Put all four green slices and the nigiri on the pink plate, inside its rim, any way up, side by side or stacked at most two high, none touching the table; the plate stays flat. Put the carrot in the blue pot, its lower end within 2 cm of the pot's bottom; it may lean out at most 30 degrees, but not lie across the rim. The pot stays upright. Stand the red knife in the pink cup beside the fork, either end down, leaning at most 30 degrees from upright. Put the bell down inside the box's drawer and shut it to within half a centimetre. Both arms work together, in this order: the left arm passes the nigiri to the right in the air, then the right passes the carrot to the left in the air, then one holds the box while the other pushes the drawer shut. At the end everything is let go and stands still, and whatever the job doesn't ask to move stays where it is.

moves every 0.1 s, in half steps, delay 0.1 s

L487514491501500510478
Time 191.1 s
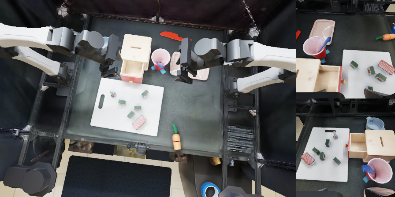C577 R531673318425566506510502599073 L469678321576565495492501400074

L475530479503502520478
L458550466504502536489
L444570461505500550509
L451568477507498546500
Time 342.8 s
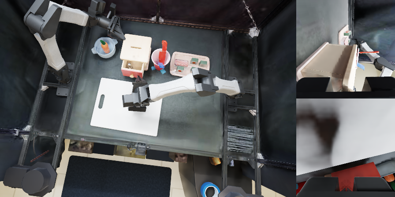C577 R486719332480572566404471503002 L468707376592526470525403492012

R497466546501498510500
R498468542501498510500
R498468538501500510500
R498468536501500510500
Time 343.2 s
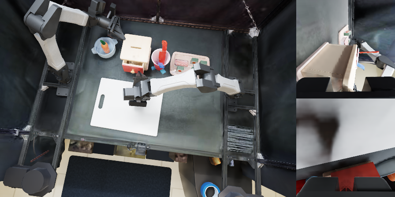C577 R486719337480573566404471503002 L468707376592526470525403492012

R498468534501500510500
R498468532501500510500
R498468530501500510500
R498468530501500510500
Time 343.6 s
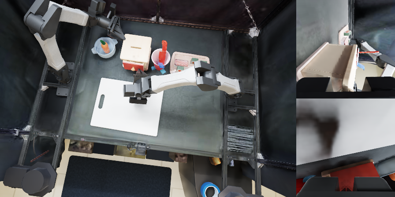C577 R486719341480572566404471502002 L468707376592526470525403492012

R500470532501500510500
R499470526501500510500
R499470522501502510500
R499470516501502510500
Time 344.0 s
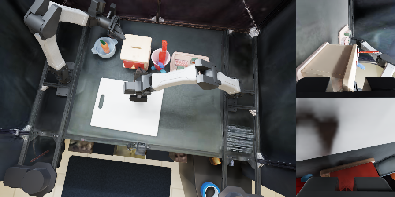C577 R487719343479572566404471502002 L468707376592526470524403492012

R499470514501500510500
R499470514501500510500
R499470514501502510500
R499472512501502510500
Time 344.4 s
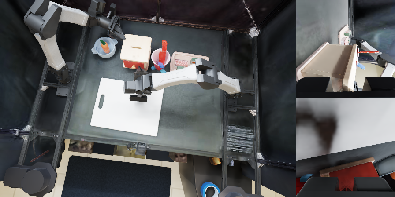C577 R487719343478572566405470502002 L468707376592526470524403492012

R499478510500502506500
R500488506
R502496504
hold
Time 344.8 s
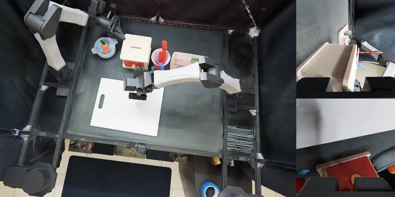C577 R486715345476572565406466503002 L468707376592526470524403492012

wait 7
R499500482
R496500462
R492500436 L500502500498498502533
R487510417 L500502500498498502533
R493522404 L500502500498498502530
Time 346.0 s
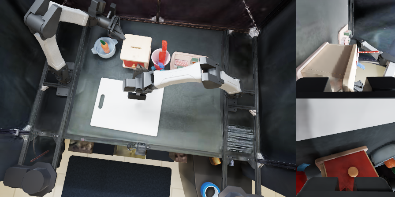C577 R486710343476569568407464503002 L468707375592526470525403492025

R503534404494498492500 L500494502500498500509
R519522411493498488540 L479484511
R525502418493500490540 L457476518
R530486420494500492540 L445460521504500500500
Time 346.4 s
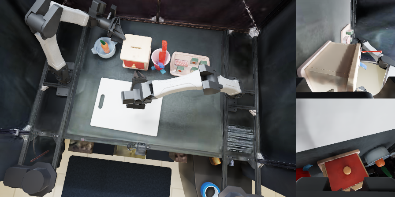C577 R485707331474568568407464501026 L467709375591528469527404493045

R533476418494500492537 L443438527510502499500
R537468418494500494525 L459400520516506499528
R540460422492500494508 L470378510518508501529
R531478442492502494500 L476372499510506499518
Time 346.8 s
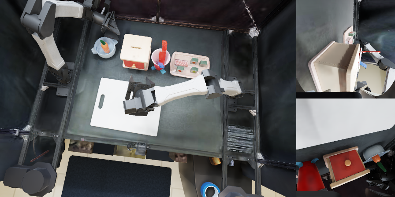C577 R489698320475568569407464501075 L460702380590532471530405489076

R524496461492502494500 L476382497
R515512475494502494500 L478404495
R511524479494500494500 L482432495
R505524480494500496500 L488438495496498496500
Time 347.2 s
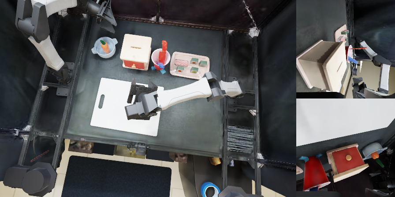C577 R491694317476568569406465502074 L458689380589534469531406487074

R503524478492498496500 L492436494498498492500
R503524482492498496500 L496430500499498488500
R501524484492498496500 L498426502501498486500
R501522486494498496500 L500428502501498486500
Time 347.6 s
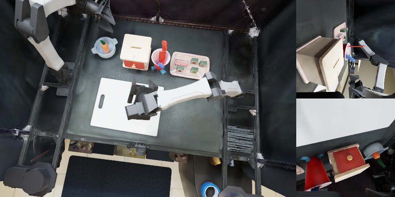C577 R492695316476569568406465503074 L457685379589533468532406490074

R499518490 L498434502501496486500
R500514494 L498436502499496486500
R498510498 L498436502499496486500
R498506500 L498438504501498486500
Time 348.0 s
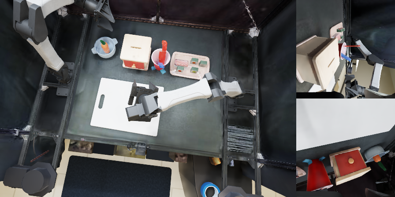C577 R492696315476571566406466503074 L457682379589532468531405493074

R496504500 L498442504503498486500
R498504500 L498446506505498488500
R498504500 L498452504505498488500
L498454504505498488500
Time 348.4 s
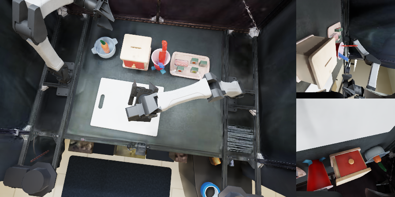C577 R492697315476571566406466503074 L457680379590530468530405494074

L498454506505498488500
L498456506505498488500
L498462506507500490500
L500474504506500492500
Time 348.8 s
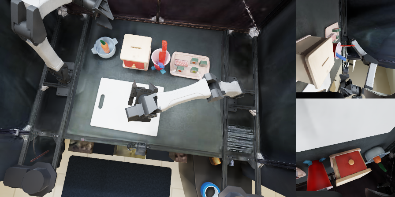C577 R492697315476571566406466503074 L457677379591528469527404494074

L500488502
hold
L500506500
L500508500
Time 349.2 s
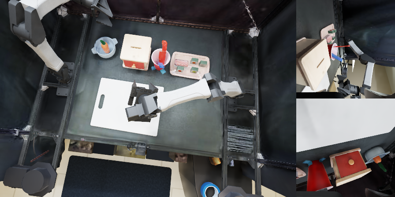C577 R492697315476571566406466503074 L457674379592525469524403492074

L500508500
L500508500
L500508500
L500508500
L500506500
L500506500
L500506500
L500506500
L500506500
L500506500
L500504500
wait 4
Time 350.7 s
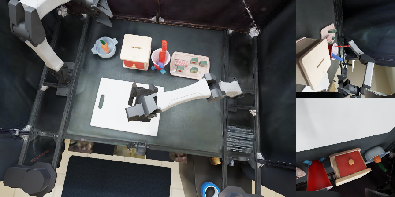C577 R492697315476571566406466503074 L457674379592525469524403492074

hold
hold
hold
hold
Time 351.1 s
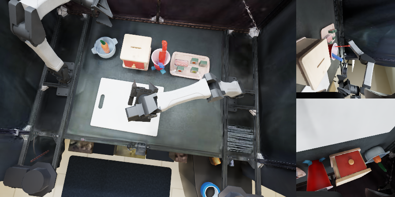C577 R492697315476571566406466503074 L457674379592525469524403492074

hold
hold
hold
hold
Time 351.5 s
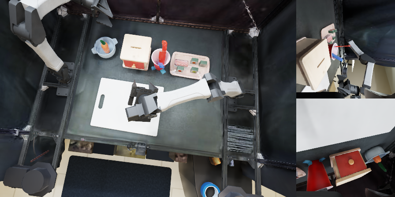C577 R492697315476571566406466503074 L457674379592525469524403492074

done
